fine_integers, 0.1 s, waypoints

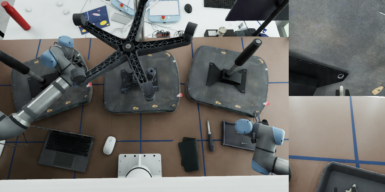R 231 -711 51, -3 -64 -77, -100 -3 7, 26. L 570 486 123, -38 36 -85, -71 -70 2, 13. Camera 124 -29 1131, 32 0 -95, -2 -100 0
23132,-71072,5132,18528,-17534,6014,2558,57037,48561,12339,-26221,11099,7615,1268

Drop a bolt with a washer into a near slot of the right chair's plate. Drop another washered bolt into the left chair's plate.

24564,-69501,5332,12460,-20519,4889,2240,57009,48572,12144,-26132,11115,7723,29
